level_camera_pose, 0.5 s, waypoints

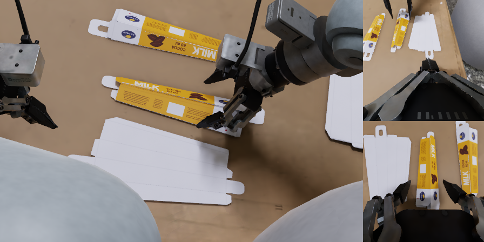R 189 818 517, -50 86 9, 17 0 98, 79. L -33 764 425, 64 77 -6, -10 0 -100, 0. Camera 844, 16 85 50, 98 -18 0
R547705379450586509517500598079 L492691356564577494490500400000

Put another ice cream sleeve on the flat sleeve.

R547710380450586509518500598079
